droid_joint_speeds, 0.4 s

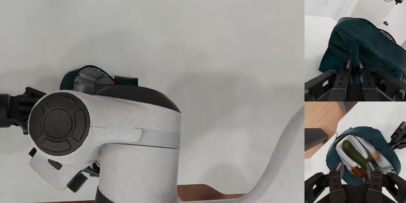R joints 107 -36 -51 -148 -38 120 -101, 252 72 251, 9 -1 -100, 67 74 6, 46. L joints 2 25 24 -145 -69 87 95, 340 175 112, 2 -98 -18, -83 -12 54, 12. Camera 142 -23 1010, 22 -1 -97, -5 -100 0

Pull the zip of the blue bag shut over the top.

[-0.30, -0.04, 0.44, -0.24, 0.11, 0.08, 1.34, 0.46, -0.27, -0.67, -0.03, -0.31, 0.09, 0.75, -0.47, 1.00]
